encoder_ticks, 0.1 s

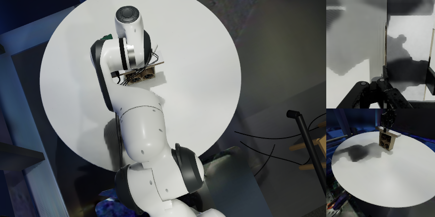R joints 13 29 -23 -89 15 113 82, 677 -60 147, -1 2 -100, 100 -8 -1, 53. Camera 203 19 1212, 23 -10 -97, -38 -92 0
2195,2378,1787,1037,2215,3336,2982,53

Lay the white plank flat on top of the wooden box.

2198,2385,1784,1043,2199,3343,2995,12
